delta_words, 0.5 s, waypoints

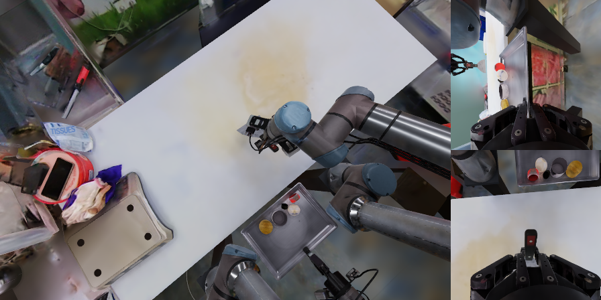R 166 746 160, 0 100 3, -83 2 -56, 26. L 344 869 -292, -50 60 62, 38 80 -47, 7. Camera 904, 0 99 16, 100 0 0

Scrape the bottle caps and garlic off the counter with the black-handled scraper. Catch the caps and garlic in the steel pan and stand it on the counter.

R right 30 down 88 away 90 tipaway 27 cw 8 tipleft 16 close 26 L left 114 up 24 away 98 tipaway 0 close 7
